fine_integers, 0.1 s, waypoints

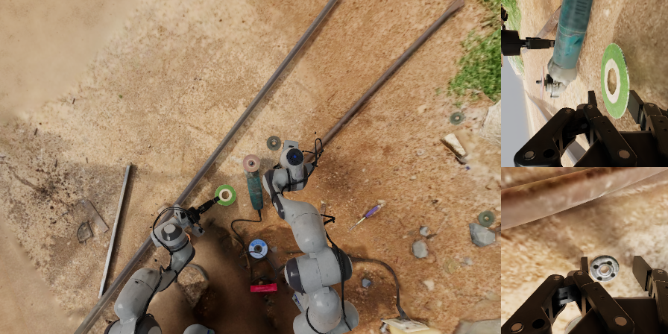R 638 -438 12, 1 1 -100, -23 97 1, 53. L 598 -55 46, 17 -91 -39, -10 38 -92, 40. Camera 609 -252 1548, 5 -2 -100, -39 -92 0
63830,-43847,1152,-3620,31094,191,5276,59788,-5539,4576,-2782,25356,-16853,4002

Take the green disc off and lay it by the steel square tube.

63580,-43793,1436,-3619,31101,248,5305,59497,-3684,4753,-2065,25209,-17018,3978
